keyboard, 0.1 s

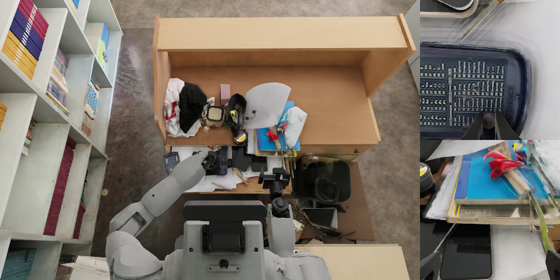R 280 1234 380, 2 40 92, 100 0 -2, 90. L 20 1333 412, 21 98 6, 0 6 -100, 10. Camera 1351, -1 92 39, 100 1 0

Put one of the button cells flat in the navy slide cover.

R> x1 L> f1 s1 x4
